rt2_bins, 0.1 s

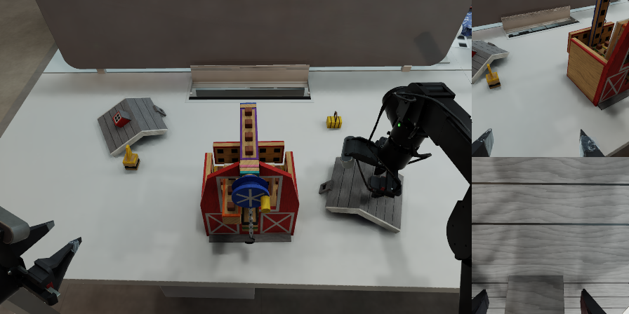R 457 -286 58, 1 10 -100, 95 -32 -2, 62. L 245 297 216, 84 -45 -31, -47 -88 0, 60. Camera -1 -1 701, 64 4 -77, 2 -100 -3

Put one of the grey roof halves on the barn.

0 128 128 127 128 128 129 76 128 128 128 128 128 128 80
